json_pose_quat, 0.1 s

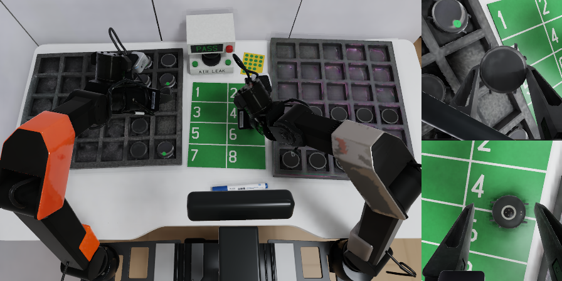R 358 -79 68, 58 13 -81, 11 -99 -8, 59. L 397 152 98, 44 -56 -70, -43 -82 38, 46. Camera 9 25 790, 35 1 -94, -2 -100 -2
{"right": {"position": [0.358, -0.079, 0.068], "rotation": [0.056, -0.949, -0.041, -0.307], "gripper": 0.059}, "left": {"position": [0.397, 0.152, 0.098], "rotation": [0.259, 0.910, -0.158, 0.285], "gripper": 0.046}}

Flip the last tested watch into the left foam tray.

{"right": {"position": [0.352, -0.086, 0.056], "rotation": [0.014, -0.959, -0.046, -0.280], "gripper": 0.060}, "left": {"position": [0.394, 0.159, 0.078], "rotation": [0.150, 0.902, -0.297, 0.275], "gripper": 0.034}}
